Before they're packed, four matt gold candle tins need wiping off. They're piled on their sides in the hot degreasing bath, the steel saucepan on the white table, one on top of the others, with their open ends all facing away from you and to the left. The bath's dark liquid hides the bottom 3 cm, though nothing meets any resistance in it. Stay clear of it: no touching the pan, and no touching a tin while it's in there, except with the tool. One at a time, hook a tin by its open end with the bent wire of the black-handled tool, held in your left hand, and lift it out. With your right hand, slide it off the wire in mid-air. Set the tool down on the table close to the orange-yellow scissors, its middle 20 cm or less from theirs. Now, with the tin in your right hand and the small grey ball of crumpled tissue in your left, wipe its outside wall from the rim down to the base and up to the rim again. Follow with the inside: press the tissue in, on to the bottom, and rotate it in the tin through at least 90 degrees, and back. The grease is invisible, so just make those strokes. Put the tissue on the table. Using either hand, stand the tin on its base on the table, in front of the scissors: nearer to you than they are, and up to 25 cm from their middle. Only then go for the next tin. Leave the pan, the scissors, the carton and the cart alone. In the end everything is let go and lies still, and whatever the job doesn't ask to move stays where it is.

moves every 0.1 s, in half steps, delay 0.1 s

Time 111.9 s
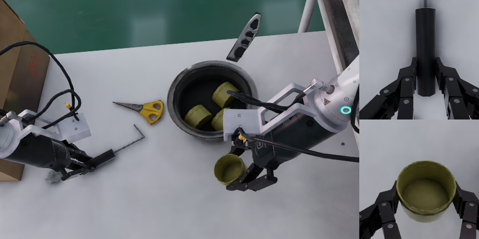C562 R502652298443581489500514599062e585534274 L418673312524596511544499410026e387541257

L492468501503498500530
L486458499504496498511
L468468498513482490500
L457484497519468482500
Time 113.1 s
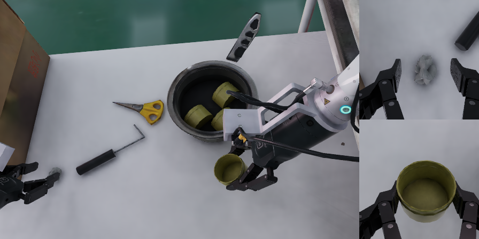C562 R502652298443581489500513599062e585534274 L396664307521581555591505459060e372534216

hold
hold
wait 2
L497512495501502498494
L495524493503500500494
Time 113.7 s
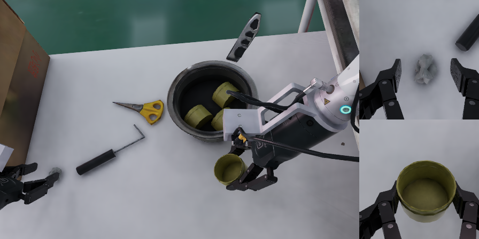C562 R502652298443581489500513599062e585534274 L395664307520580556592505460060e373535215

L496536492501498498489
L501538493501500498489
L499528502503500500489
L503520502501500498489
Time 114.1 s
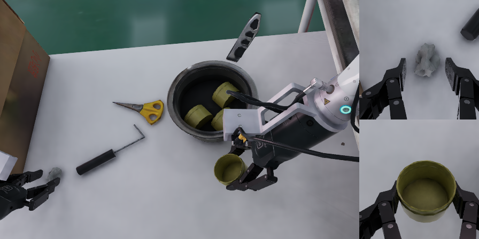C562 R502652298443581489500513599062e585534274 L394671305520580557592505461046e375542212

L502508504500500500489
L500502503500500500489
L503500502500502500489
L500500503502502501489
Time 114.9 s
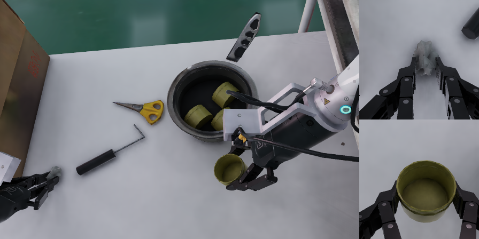C562 R502652298443581489500513599062e585534274 L395672306520579557592505461023e376544212

L518468499498508499494
L534468502498516496494
L576472501498530493504
L604476497496540492500
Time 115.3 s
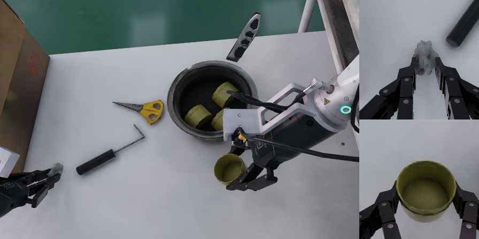C562 R502652298443581489500513599062e585534274 L398667305525580555590503456023e374539213

L617480493497544490500
L617482493497546490500
L623486489497546490500
L624484491499544492500
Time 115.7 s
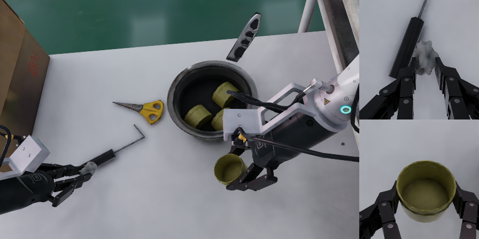C562 R502652298443581489500513599062e585534274 L424662304547578541570495428023e375540224

L624486488499544492500
L625484489498546493500
L625484489497544495500
L625482489497544495500
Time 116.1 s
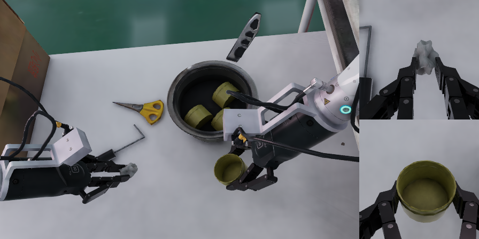C562 R502652298443581489500513599062e585534274 L449659302561576522544491411023e380546236

L624482485497546495500
L625480486498544496500
L618480486498540499500
L606482484497538500500
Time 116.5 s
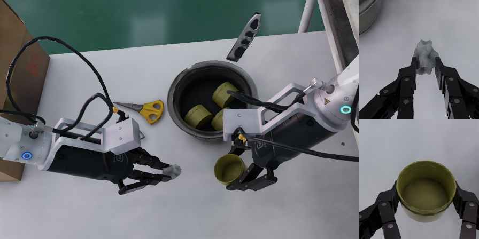C562 R502652298443581489500513599062e585534274 L473655299567575501515488402022e390551253

L573486491497528500500
L548490494500516500500
L519498495500508500500
L508500496
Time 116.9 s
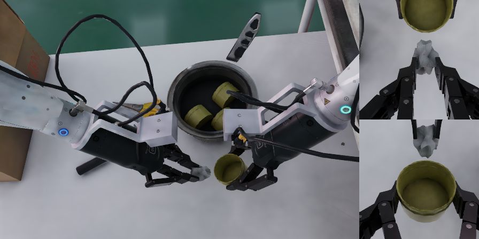C562 R502652298443581489500513599062e585534274 L486653297565575489498486401022e400552265

hold
L503498500
L506498499
L506498499
L504498501
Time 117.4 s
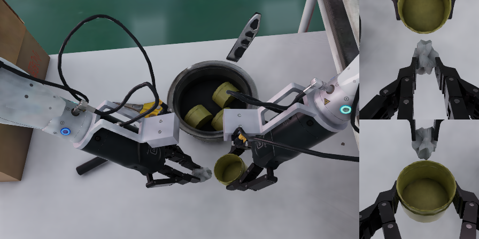C562 R502652298443581489500513599062e585534274 L487653297565575488497486401022e401552265

hold
hold
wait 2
L506498502500498500490
L513498503
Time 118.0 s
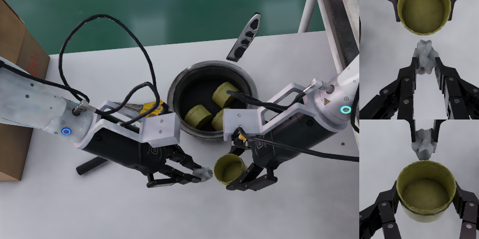C562 R502652298443581489500513599062e585534274 L487653297566575488497486401022e401552266

L514498501
L513498500
L511498499
L508498499
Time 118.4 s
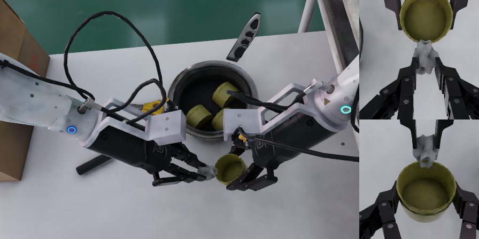C562 R502652298443581489500513599062e585534274 L490652297566575488498486401022e402552266

L508498499
L506496499
L506498499
L506498499
L507502498
L507508498
L510518497
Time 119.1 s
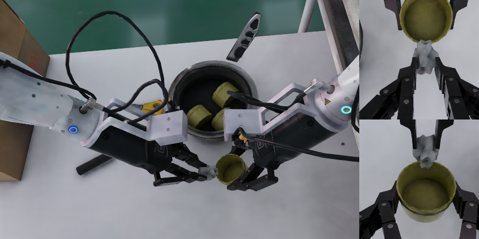C562 R502652298443581489500513599062e585534274 L490652297565575488498486401022e402552266

R497498500 L511524496
R497498500 L512528494
L512528494
L509526495
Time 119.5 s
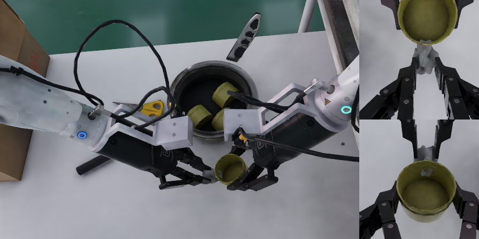C562 R502652298443581489500513599062e585534274 L492657297566575488498487401022e404554266

L508522496
L505514497
L501506498
L493496499
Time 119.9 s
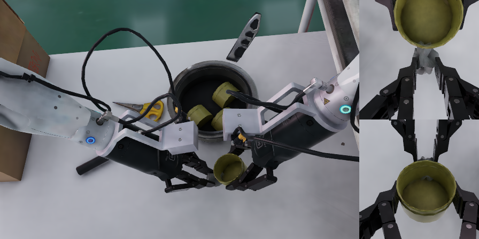C562 R502652298442581489500513599062e585534275 L494660296566575488498486401022e407556266

L490488500
L486478502
R503502500 L485472506
R503504500 L487470507
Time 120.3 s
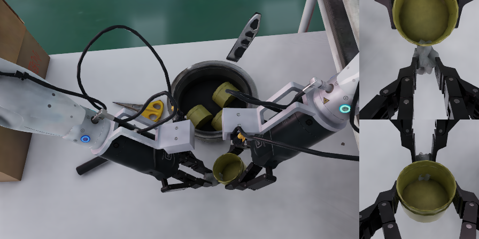C562 R501651298442581489500513599062e585534275 L492658296565575488498486401022e405555266

R503504500 L487470507
L488474506
R501502496 L488478506
R501502496 L492488504
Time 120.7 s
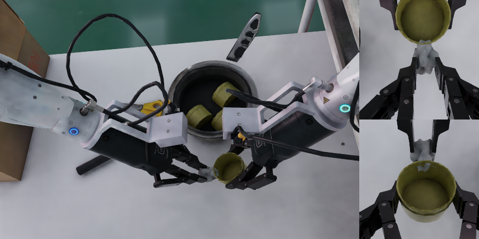C562 R501652298443581489500513599062e585534275 L490653297565575488498486401022e402552266

L495496503
hold
hold
L500500500
hold
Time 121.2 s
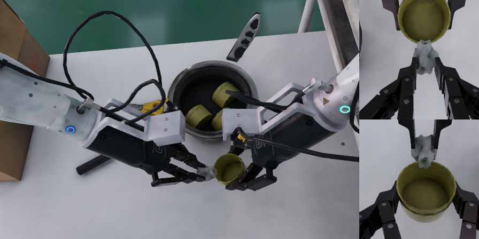C562 R501652298443581489500513599062e585534275 L489652297565575488498486401022e401552266

hold
hold
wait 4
L497494500506508502490
L495486503512516501490
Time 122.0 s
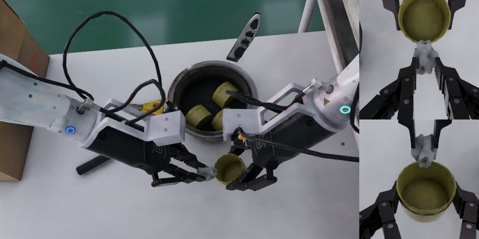C562 R502652298443581489500513599062e585534275 L489651297565575488497487401022e401551266

L493474505523532503490
L495466506532544505490
L512470504542556502490
L526482503546562500490
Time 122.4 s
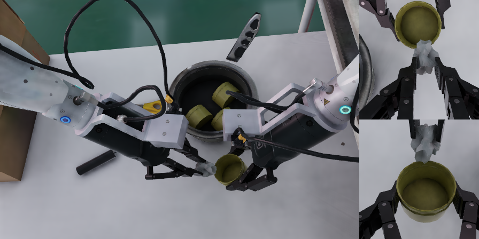C562 R502652298443581489500513599062e585534275 L489646299561578487472506404022e401548268

L534488499544564499490
L537486501544564499490
L530498498536550500490
L525508497527538501490
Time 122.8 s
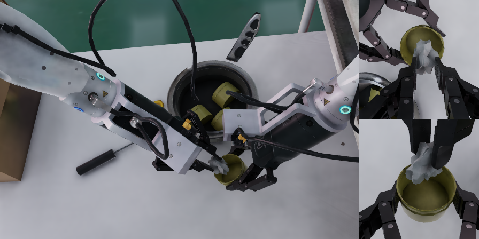C562 R502652298443581489500513599062e585534275 L497642299557581487435534432022e406547273

L521532496518526504490
L525546494509516505490
L519548492506510505490
L515542491505510504490
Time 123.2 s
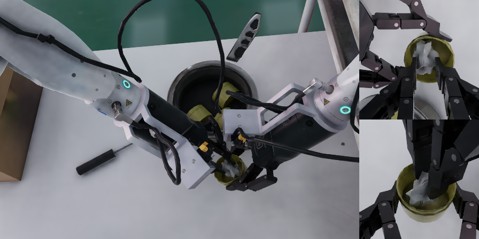C562 R502652298443581489500513599062e585534275 L503648299554583487425541448022e410549275

L505524494503506502490
L498512496
R496496502 L492508497
R496496502 L492508497
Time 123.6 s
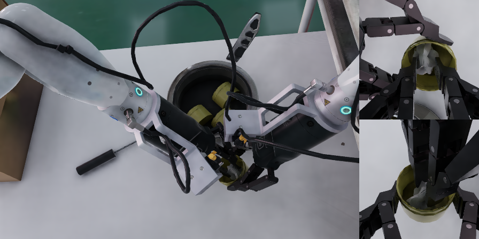C562 R502652298443581489500513599062e585534274 L505651298553584487423541451022e413550275

R494496501 L492508497
R494496501 L494508495
R496496499 L494508495
R497496500 L492508497
R497498500 L494508495
R497498500 L494508495
R497498500 L492508497510516500490
R497498500 L492506497520532498490
L492508497535560494490
L492508494550582491490
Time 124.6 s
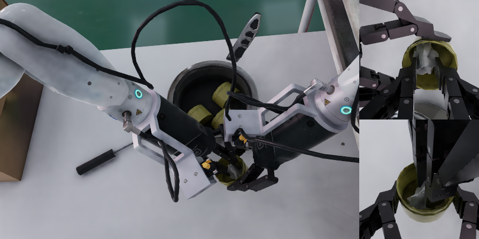C562 R502652298443581489500513599062e585534274 L505650299553584488417549472022e413550275

L491508493556588490490
L489508491556590490490
L488508493556590490490
L487510495555590492490
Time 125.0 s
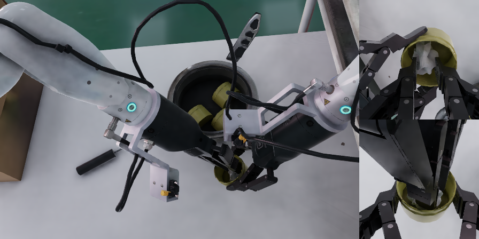C562 R502652298443581489500513599062e585534274 L505650300553584489430551549022e413551275

L485510493556588490490
L487510495556588490490
L485510496542566495490
L484510498527544498490
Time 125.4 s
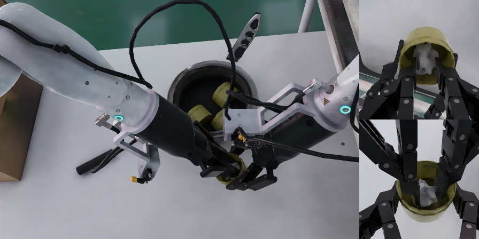C562 R502652298443581489500513599062e585534274 L506649299554584489482523596022e412551274

L484508500488484506490
L484508500453426514490
L488508499445412515490
L491508498443412514490
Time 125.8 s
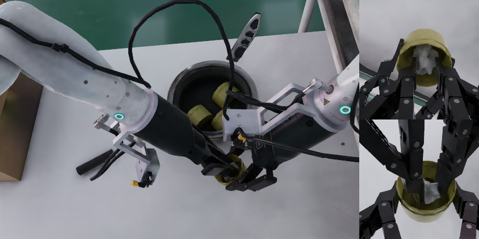C562 R501652298442581489500514599062e585534274 L504649299553584489460536584022e412551274

R503502502 L495508496443412514490
R503502502 L498506493443412514490
R503502502 L501506493443414514490
R503502502 L501506493442412513490
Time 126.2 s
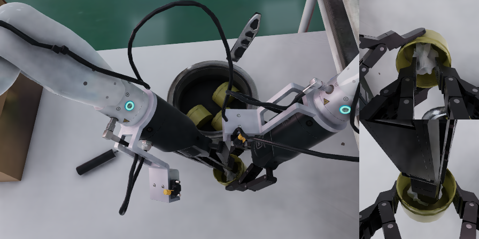C562 R501652298442581489500514599062e585534275 L503650299552585488417553519022e412551274

L501506496447418512490
L504504495451426510490
L502504497473460505490
L502502497494492501490
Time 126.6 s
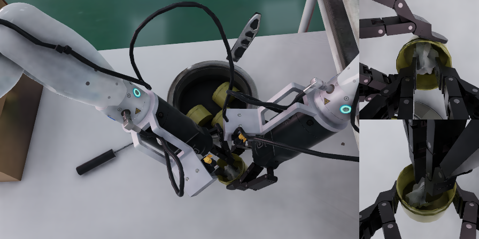C562 R502652298443581489500513599062e585534275 L503651298552584487422541453022e413551274

L502502497
L502504497
L500500500
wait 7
L493488502
L486474505
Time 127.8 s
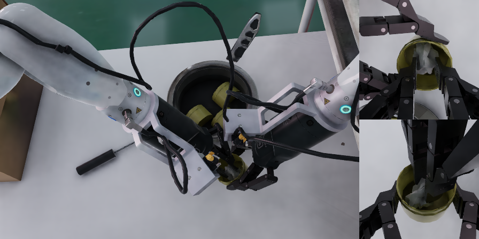C562 R502652298443581489500513599062e585534275 L503651298552584487422541452022e413551274

L474456507
R508506499 L464446510
R508506499 L444468500493488499490
R507506501 L427492489486480499490
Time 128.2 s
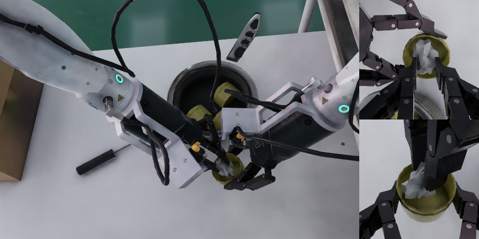C562 R501651298442581489500514599062e585534275 L499644299552584487422541452022e409547275

R504504501 L397520473479470501490
R504502501 L385530468474462500490
L374540463473458502490
L378540461473456502490
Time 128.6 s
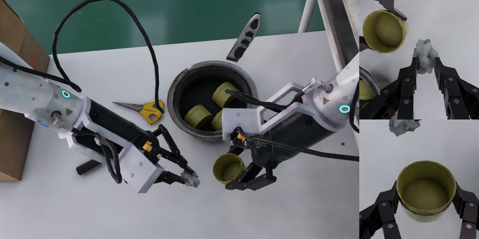C562 R501652298443581489500513599062e585534275 L479646293556581486436532430022e396546264

L380542459475456503490
L381544460476454504490
L381544460476454504490
L381546457478454506490
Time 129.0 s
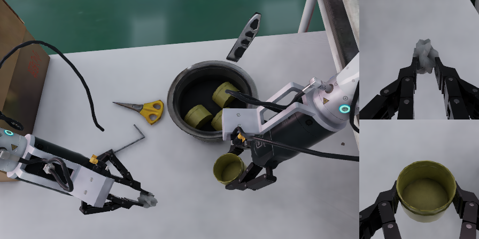C562 R501652298443581489500513599062e585534275 L455655285559580489462516409021e386546251

L390546459481456505490
L396548461482458506490
L427546476488470506490
L456544485493482505490
